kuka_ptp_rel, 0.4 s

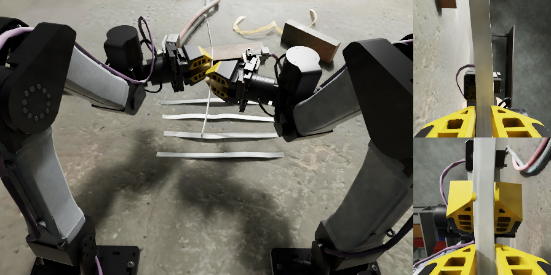R joints 12 103 35 68 -58 90, 348 -10 184, 33 94 1, 1 0 -100, 13. L joints -11 109 49 57 61 -91, 396 0 184, 30 -95 -3, 7 -1 100, 13. Camera -74 -11 564, 57 2 -82, 2 -100 -1

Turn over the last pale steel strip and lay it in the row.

R: PTP_REL {A1 0.15, A2 -0.13, A3 -0.08, A4 0.23, A5 0.53, A6 -0.03}
R: GRIP(0.0)
L: PTP_REL {A1 0.62, A2 -0.20, A3 -0.18, A4 -0.22, A5 0.66, A6 0.25}
L: GRIP(40.4)
